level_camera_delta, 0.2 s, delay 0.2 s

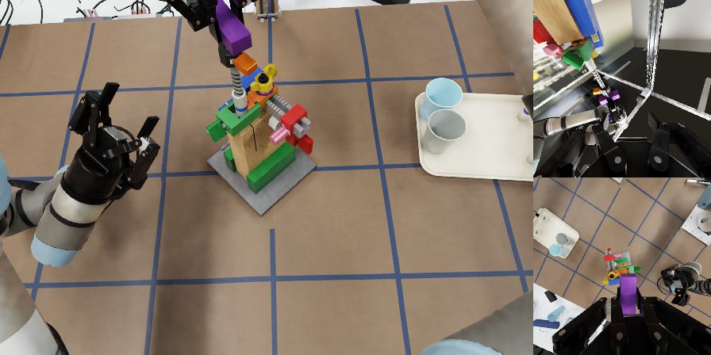R -67 377 383, 1 100 -1, -84 1 -54, 29. L -212 469 339, 59 -61 54, -76 -17 63, 76. Camera 809, -4 91 41, 100 4 0

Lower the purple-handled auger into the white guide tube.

R500504500500500500471 L500500500
